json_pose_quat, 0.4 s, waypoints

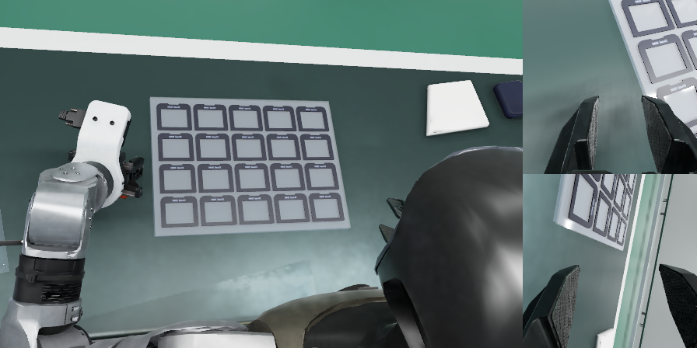R 184 -160 68, 77 50 -39, 35 19 92, 56. L 288 190 35, 56 -37 -74, -33 -92 21, 30. Camera -4 201 706, 36 -26 -90, -10 -97 24
{"right": {"position": [0.184, -0.160, 0.068], "rotation": [0.255, 0.410, 0.726, 0.489], "gripper": 0.056}, "left": {"position": [0.288, 0.190, 0.035], "rotation": [0.155, 0.925, -0.121, 0.324], "gripper": 0.030}}

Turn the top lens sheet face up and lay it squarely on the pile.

{"right": {"position": [0.182, -0.155, 0.067], "rotation": [0.265, 0.395, 0.727, 0.495], "gripper": 0.055}, "left": {"position": [0.295, 0.187, 0.036], "rotation": [0.155, 0.924, -0.122, 0.327]}}
